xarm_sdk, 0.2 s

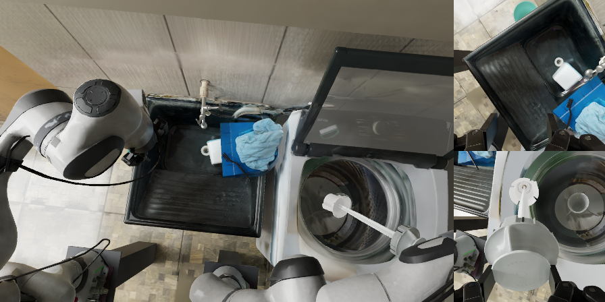R 242 -779 963, 0 34 -94, 24 -91 -33, 63. L 433 -42 992, 0 0 -100, 85 -53 0, 59. Camera 282 -260 1749, 22 2 -98, 11 -99 0
right.set_servo_cartesian([241.7, -779.5, 963.2, -160.8, -4.8, 13.2])
right.set_gripper_position(607)
left.set_servo_cartesian([433.0, -41.5, 991.8, -179.9, 0.1, 58.0])
left.set_gripper_position(570)

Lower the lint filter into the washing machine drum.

right.set_servo_cartesian([241.7, -777.9, 960.1, -160.7, -5.1, 13.0])
right.set_gripper_position(226)
left.set_servo_cartesian([433.0, -41.6, 992.0, -180.0, 0.1, 58.1])
left.set_gripper_position(605)
